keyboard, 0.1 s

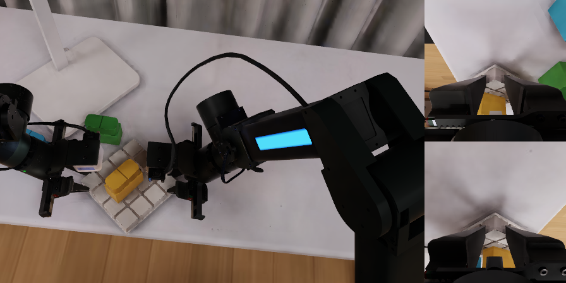R -11 714 290, -57 82 0, 1 0 -100, 26. L -164 715 288, 57 82 1, -2 0 100, 26. Camera 739, 8 88 47, 100 -9 0

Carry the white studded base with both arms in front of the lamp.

R> f1 x26 L> f1 x26
